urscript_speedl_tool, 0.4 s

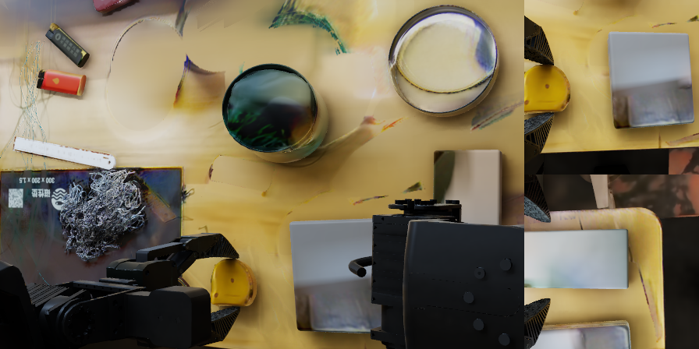R -95 709 -53, 0 100 0, -100 0 3, 86. L -355 701 -103, 24 97 2, 2 2 -100, 58. Camera 718, -41 91 3, 91 42 0

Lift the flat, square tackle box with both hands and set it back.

speedl(in_tool([0.000, 0.000, 0.000, 0.00, 0.00, 0.00]), a=5) # right
rq_move(24) # right
speedl(in_tool([-0.002, 0.004, 0.001, -0.02, 0.00, 0.00]), a=5) # left
rq_move(49) # left
